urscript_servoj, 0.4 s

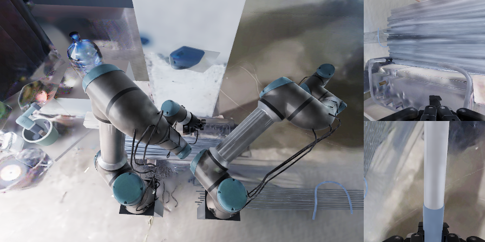R joints 41 -33 63 -140 -94 11, 662 -790 -5, 17 -30 -94, 87 49 1, 23. L joints 46 -70 142 -192 -108 -49, 380 -98 31, 13 -55 -83, 4 84 -55, 0. Camera -125 -8 999, 49 2 -87, 5 -100 1
servoj([0.7135, -0.5811, 1.0998, -2.4359, -1.6395, 0.1877]) # right
rq_move(189) # right
servoj([0.7959, -1.2284, 2.4785, -3.3460, -1.8763, -0.8495]) # left
rq_move(255) # left

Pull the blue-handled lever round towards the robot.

servoj([0.9015, -0.4653, 0.8672, -2.3191, -1.6002, 0.0652]) # right
rq_move(191) # right
servoj([0.7939, -1.2260, 2.4783, -3.3423, -1.8750, -0.8518]) # left
